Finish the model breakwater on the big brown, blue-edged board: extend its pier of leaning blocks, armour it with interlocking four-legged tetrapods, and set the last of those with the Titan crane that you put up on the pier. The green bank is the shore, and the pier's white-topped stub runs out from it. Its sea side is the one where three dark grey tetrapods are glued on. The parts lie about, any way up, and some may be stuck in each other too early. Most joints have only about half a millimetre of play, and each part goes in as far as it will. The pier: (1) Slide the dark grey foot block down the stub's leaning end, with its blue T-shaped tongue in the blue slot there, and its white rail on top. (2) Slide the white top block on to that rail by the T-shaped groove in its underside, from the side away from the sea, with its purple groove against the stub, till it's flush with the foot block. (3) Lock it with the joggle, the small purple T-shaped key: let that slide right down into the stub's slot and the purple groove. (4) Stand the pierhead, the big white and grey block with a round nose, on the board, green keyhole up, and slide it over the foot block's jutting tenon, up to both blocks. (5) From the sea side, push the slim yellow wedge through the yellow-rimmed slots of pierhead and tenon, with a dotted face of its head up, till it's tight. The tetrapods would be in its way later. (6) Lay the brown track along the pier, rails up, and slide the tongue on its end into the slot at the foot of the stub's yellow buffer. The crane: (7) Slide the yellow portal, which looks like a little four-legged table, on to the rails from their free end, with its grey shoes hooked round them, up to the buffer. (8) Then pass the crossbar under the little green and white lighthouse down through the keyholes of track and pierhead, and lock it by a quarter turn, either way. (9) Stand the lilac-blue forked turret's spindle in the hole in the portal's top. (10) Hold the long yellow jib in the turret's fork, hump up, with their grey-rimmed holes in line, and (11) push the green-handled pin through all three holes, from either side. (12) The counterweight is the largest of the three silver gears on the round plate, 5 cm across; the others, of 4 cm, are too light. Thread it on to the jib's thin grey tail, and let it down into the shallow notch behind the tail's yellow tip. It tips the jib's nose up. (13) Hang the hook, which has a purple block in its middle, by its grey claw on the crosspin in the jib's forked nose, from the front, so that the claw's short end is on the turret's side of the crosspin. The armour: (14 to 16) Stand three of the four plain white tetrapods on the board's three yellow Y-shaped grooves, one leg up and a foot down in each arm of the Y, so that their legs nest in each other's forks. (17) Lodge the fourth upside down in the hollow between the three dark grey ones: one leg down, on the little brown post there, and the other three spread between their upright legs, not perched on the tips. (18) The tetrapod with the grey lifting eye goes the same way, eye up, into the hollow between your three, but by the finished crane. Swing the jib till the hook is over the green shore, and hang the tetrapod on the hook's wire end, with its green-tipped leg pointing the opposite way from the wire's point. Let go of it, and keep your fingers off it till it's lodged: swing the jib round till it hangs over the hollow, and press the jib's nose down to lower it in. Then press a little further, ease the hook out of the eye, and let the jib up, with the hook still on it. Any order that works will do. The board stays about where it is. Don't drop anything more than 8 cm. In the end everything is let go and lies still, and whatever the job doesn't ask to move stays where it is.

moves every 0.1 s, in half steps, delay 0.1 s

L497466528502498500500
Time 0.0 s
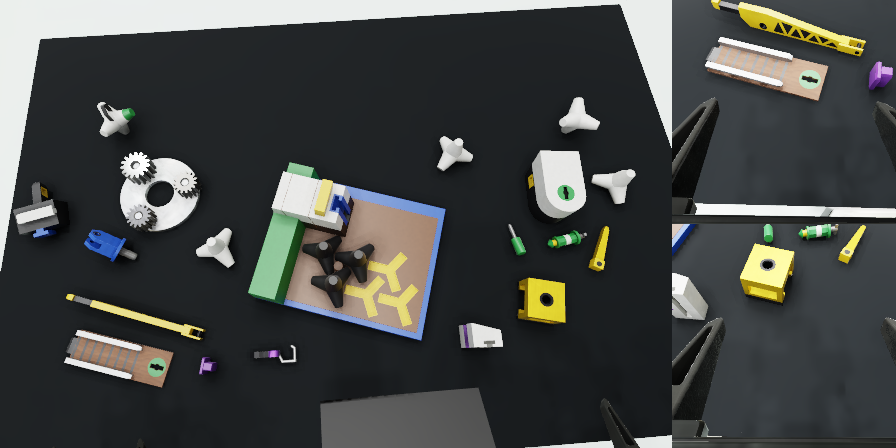C572 R591635243489543590599499512094 L426640227489549587599508508094

L493432556502494498500
L485430575500492498500
L481450581494490497500
L471468594492490495500
L456474608494486497500
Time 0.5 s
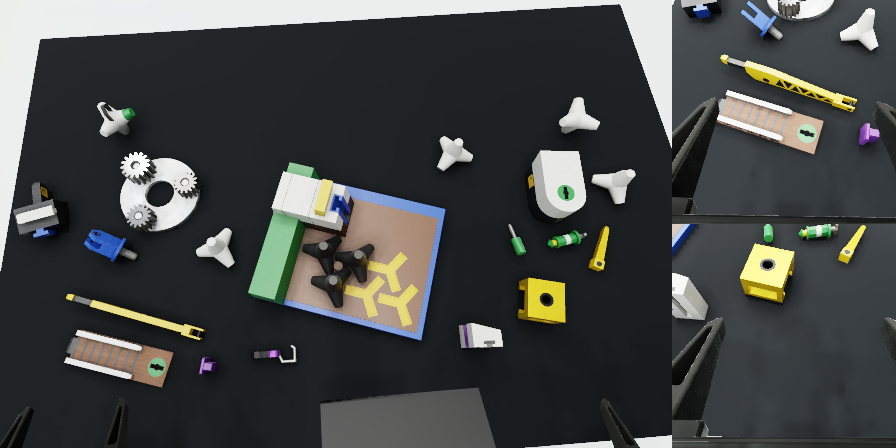C572 R591635243489543590599499512094 L423625244485546588599507513094

L450494612492490495495
L432508608490484497495
L428530604490488495500
L426540604493490493500
L419562595493488493500
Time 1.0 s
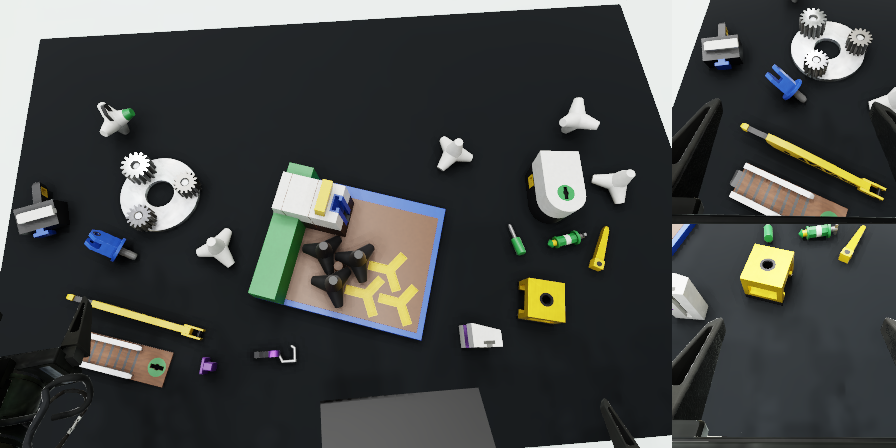C572 R591635243489543590599499512094 L410623271481546587598505519090

L420574589492490495500
L415592579491490493494
L411602572493490493494
L409614556495488493495
L412624544493490493500
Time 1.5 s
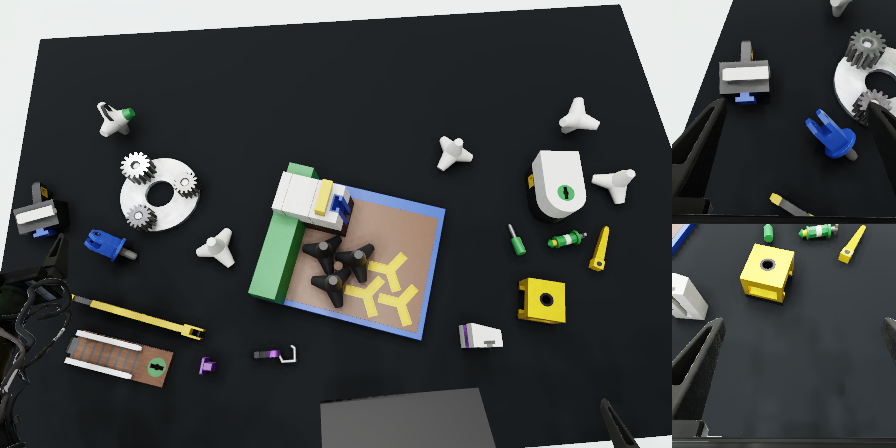C572 R591635243489543590599499512094 L388641292476546585597503526083

L421622529493492493500
L430612520494492495500
L450588520494492495500
L466568523494494495500
L480538522
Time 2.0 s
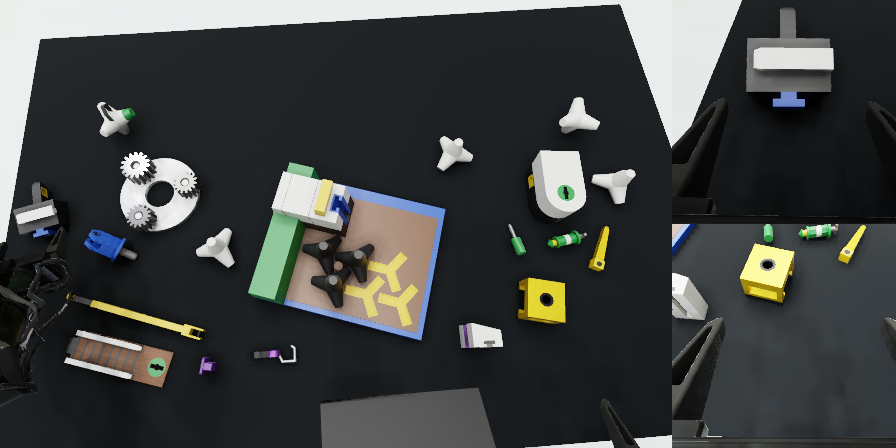C572 R591635243489543590599499512094 L376660298474549583596501529082

L490522517
L495514508
L498508502
L498506498
L498504498
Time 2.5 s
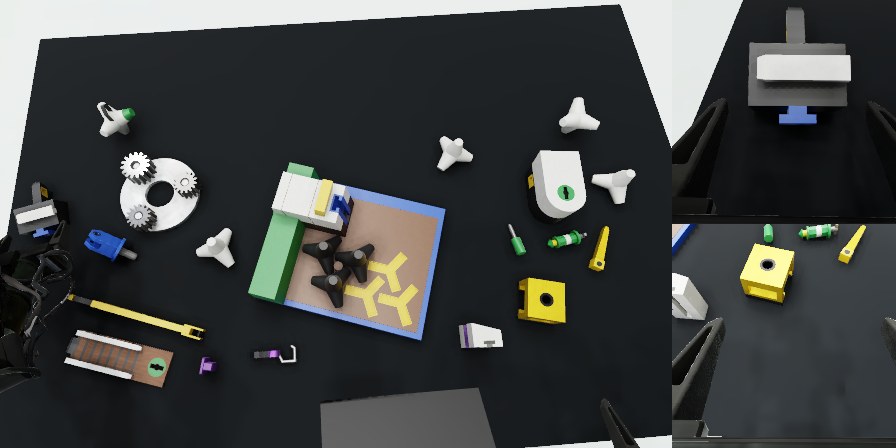C572 R591635243489543590599499512094 L375662301474549583596501529082

hold
L498504498
L498504498
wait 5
L496508518
L495518534
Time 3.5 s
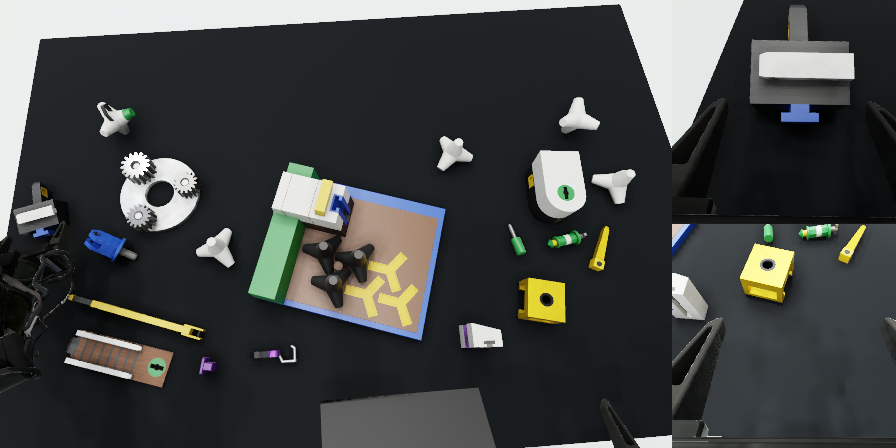C572 R591635243489543590599499512094 L375663303473549583595501530082

L493522537
L493522532
L492518523
L494512518
L497506508
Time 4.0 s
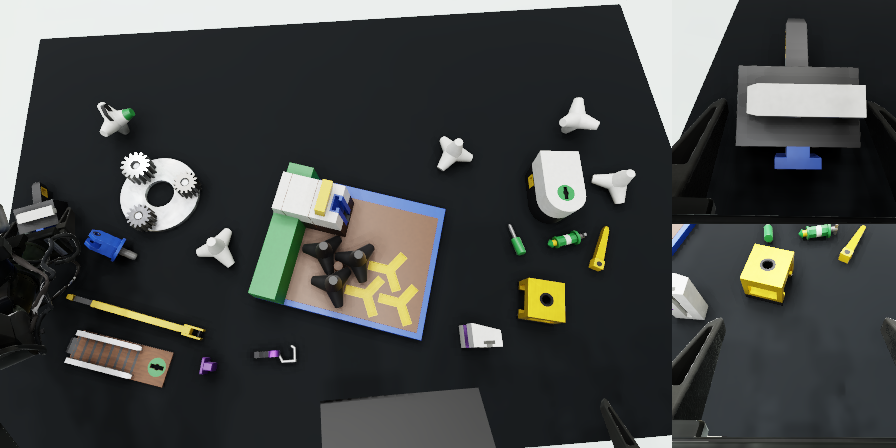C572 R591635243489543590599499512094 L373667309474549583595501530082

L498502502
L500500502500500500460
L500500502500500500460
L500500500500500500460
L500500500500500500460
